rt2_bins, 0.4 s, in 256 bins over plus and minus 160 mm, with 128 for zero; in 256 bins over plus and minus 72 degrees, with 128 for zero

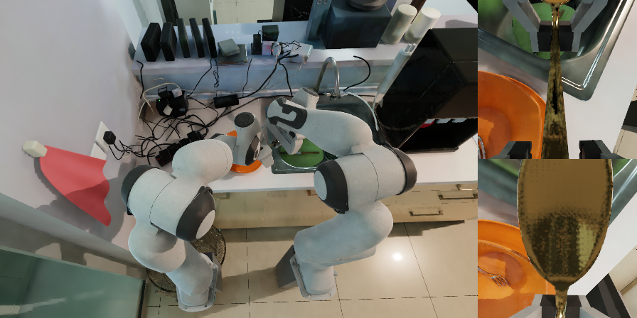R 460 -141 153, -18 40 -90, -91 -42 0, 6. L 425 -65 150, 10 -23 -97, -91 -42 0, 32. Camera -143 48 1095, 50 -2 -87, -9 -100 -2

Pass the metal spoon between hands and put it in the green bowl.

0 141 96 126 128 128 125 255 141 134 136 132 134 167 151
